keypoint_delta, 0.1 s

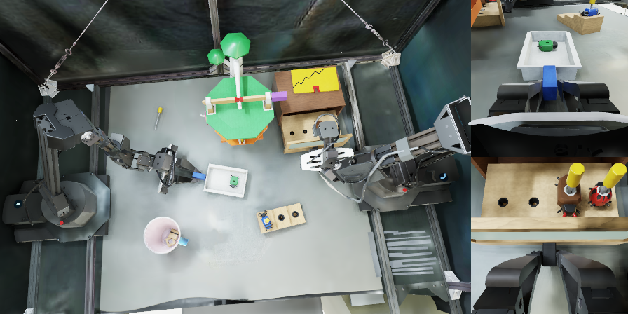R 239 988 306, -7 85 52, 99 1 13, 16. L -135 1003 236, 93 32 -18, -19 -1 -98, 16. Camera 1019, -1 96 28, 100 1 0

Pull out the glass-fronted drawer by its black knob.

R500499493515501501484501497 L500500500503500516497499485
